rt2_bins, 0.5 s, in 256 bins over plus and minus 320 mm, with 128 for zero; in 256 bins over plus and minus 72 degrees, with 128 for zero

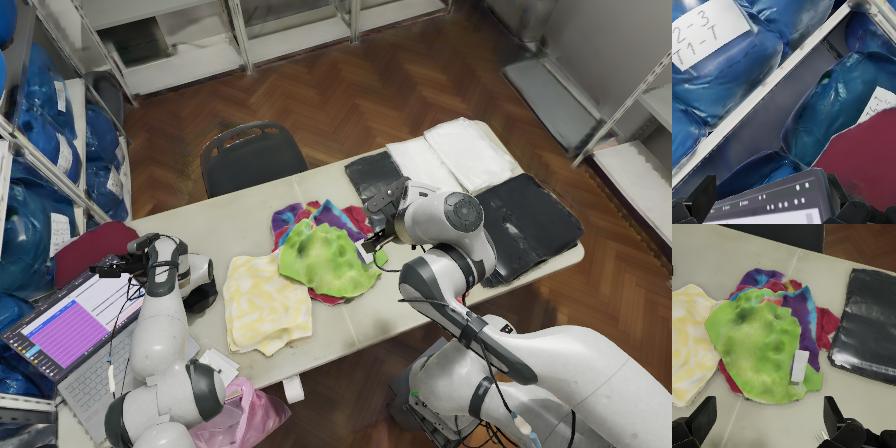R 348 -370 393, 46 -1 -89, 1 -100 2, 89. L 881 279 159, 67 74 -3, 51 -50 -70, 89. Camera 65 -8 1217, 39 -31 -87, -62 -79 0

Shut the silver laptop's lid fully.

0 128 128 128 128 128 128 0 118 126 136 130 130 136 2
